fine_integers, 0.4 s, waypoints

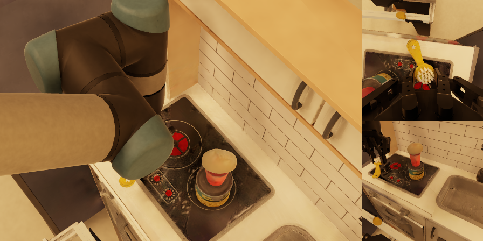R 337 87 79, -16 -10 -98, -17 98 -7, 37. Camera 156 -264 814, 31 40 -86, 79 -61 0
33743,8734,7877,2385,-29577,1326,3684

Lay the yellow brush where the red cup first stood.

35474,8997,7165,-5487,-29956,980,0
